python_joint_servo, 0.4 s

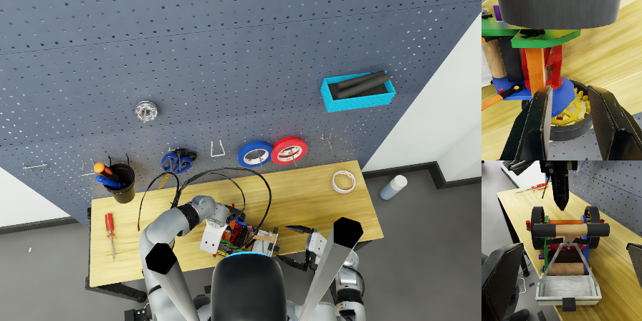R joints -1 -29 -5 9 23 -14 73, 209 -124 166, 38 91 -18, 92 -38 -1, 81. L joints -86 35 -92 22 44 -51 -44, 275 60 112, 7 -2 -100, 36 93 1, 27. Camera 6 17 1128, 43 -3 -90, -4 -100 1
right.servo_j([-0.013, -0.513, -0.089, 0.159, 0.404, -0.251, 1.275])
right.gripper.move(0.081)
left.servo_j([-1.496, 0.619, -1.598, 0.384, 0.766, -0.886, -0.773])
left.gripper.move(0.027)

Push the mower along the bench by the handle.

right.gripper.move(0.082)
left.servo_j([-1.493, 1.223, -1.482, -0.163, 1.052, -0.958, -0.457])
left.gripper.move(0.028)
